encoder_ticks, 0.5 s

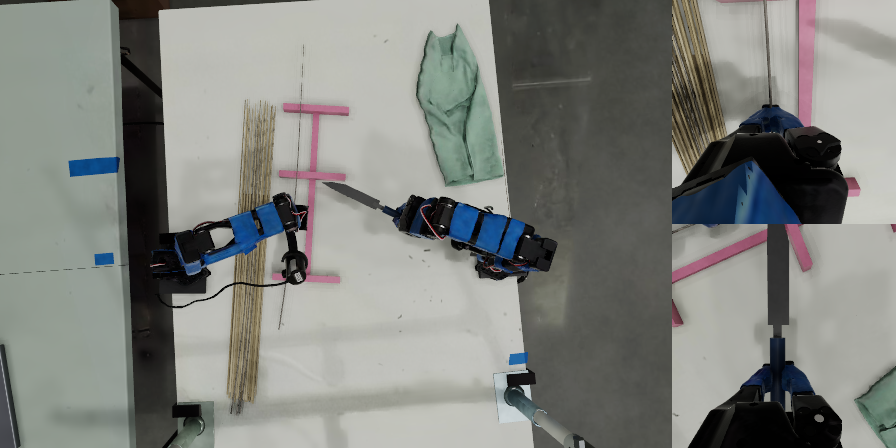R joints 24 -6 2 82 -93, 85 -114 110, 8 21 -97, 89 -45 -2, 15. L joints -21 23 -8 75 -24, 81 93 36, 0 -1 -100, -11 -99 1, 2. Camera 27 24 809, 6 -1 -100, -2 -100 1
2316,1976,2067,2981,992,15,1804,2315,1960,2902,1778,2

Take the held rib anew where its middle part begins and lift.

2278,1992,2050,2972,960,0,1987,2141,2083,2839,1878,0
